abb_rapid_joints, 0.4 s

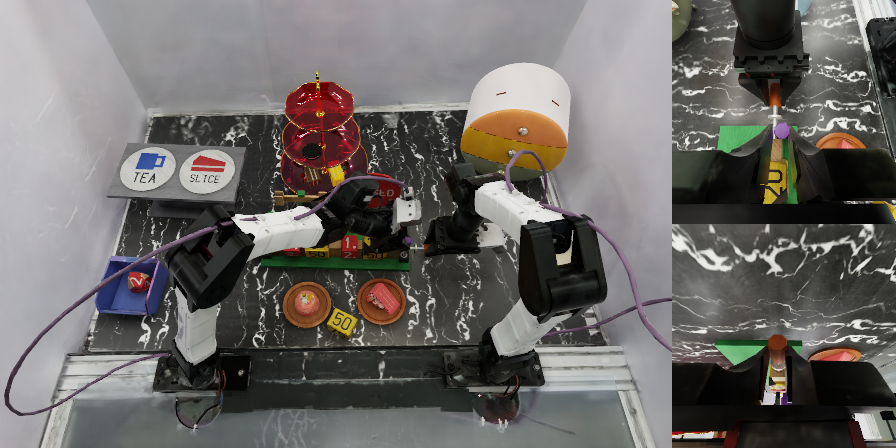R joints 11 93 57 -54 -6 103, 265 -205 46, 0 10 -100, -100 5 1, 20. L joints -49 111 71 5 37 23, 254 -138 100, -4 -89 -45, -100 5 -1, 17. Camera -189 3 940, 51 1 -86, -1 -100 -2
T_ROB_R: MoveAbsJ [11.1,92.8,57.3,-53.7,-6.0,103.0], vmax, fine, tool0;
T_ROB_R: g_MoveTo 19.9;
T_ROB_L: MoveAbsJ [-49.1,110.7,71.3,5.2,37.3,22.7], vmax, fine, tool0;
T_ROB_L: g_MoveTo 16.6;

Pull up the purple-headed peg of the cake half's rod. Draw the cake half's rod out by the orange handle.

T_ROB_R: g_MoveTo 10.2;
T_ROB_L: MoveAbsJ [-48.8,110.4,71.1,5.0,36.8,22.7], vmax, fine, tool0;
T_ROB_L: g_MoveTo 0.5;
